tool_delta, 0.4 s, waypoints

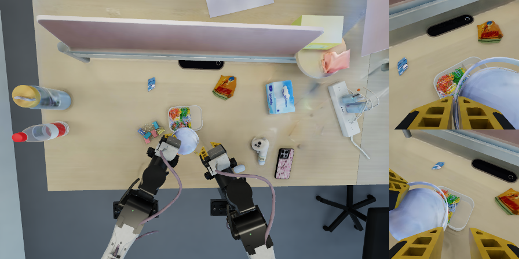R 78 522 -111, -39 59 71, 88 -1 48, 24. L -46 568 -82, 33 59 73, 90 4 -44, 3. Camera 762, 6 99 -10, 100 -6 0

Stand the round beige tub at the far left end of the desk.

R480530459502498500570 L475460470508500493497
